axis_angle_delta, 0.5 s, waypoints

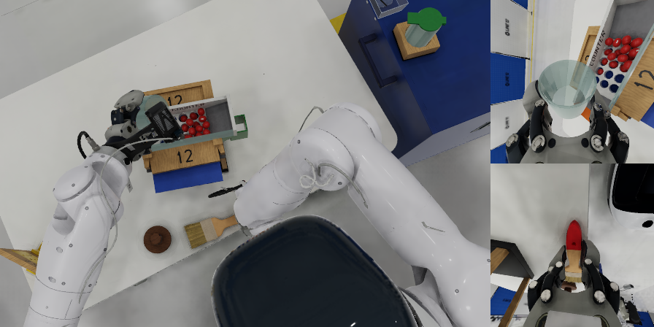R 308 -49 16, 9 7 -99, -98 17 -7, 26. L 559 35 325, 55 -62 -56, -75 -6 -66, 75. Camera 195 26 1299, 17 -11 -98, -52 -85 0

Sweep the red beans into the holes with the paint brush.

right position: -0.7 -0.1 1.1; rotation: 0.10 -0.71 -0.70 2.8; gripper: 0.0
left position: 1.0 8.1 0.6; rotation: -0.76 0.63 0.16 10.9; gripper: 3.5
